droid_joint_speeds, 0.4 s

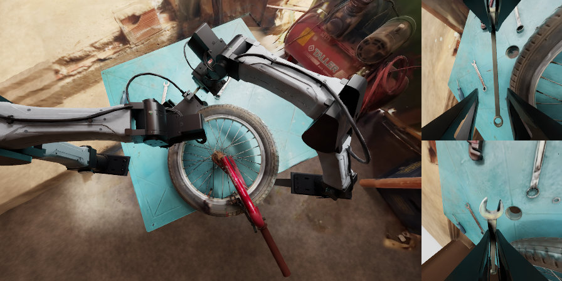R joints 55 134 124 -52 -5 86, 315 47 123, 21 45 -87, -44 -75 -49, 12. L joints -76 106 85 -65 -42 -33, 196 111 145, 67 12 -74, -46 -71 -53, 47. Camera -11 -45 632, 23 7 -97, 10 -99 -5

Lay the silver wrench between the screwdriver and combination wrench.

[0.00, -0.01, -0.03, 0.01, 0.00, 0.00, 1.00, 0.06, 0.02, -0.06, 0.13, 0.00, 0.08, 0.50]
